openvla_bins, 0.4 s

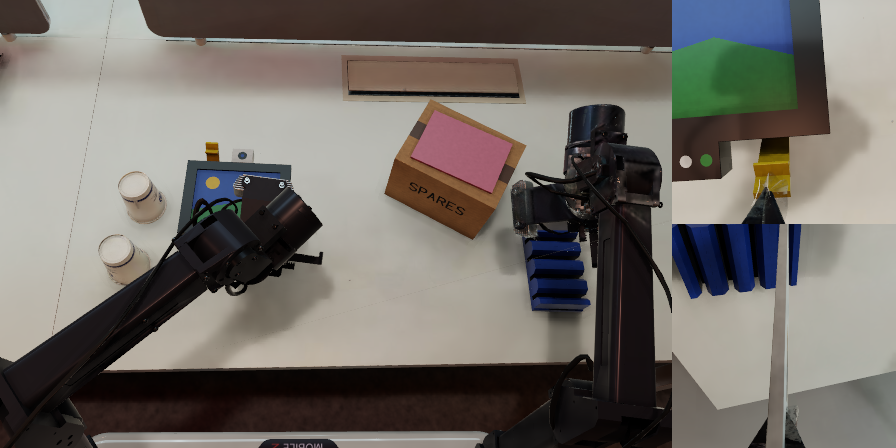R 368 -17 804, 40 16 90, -1 -98 18, 5. L -109 34 822, -6 -2 100, 99 14 6, 0. Camera 957, 6 -41 -91

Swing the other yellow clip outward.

128 141 154 118 135 131 0 128 128 128 128 128 128 0
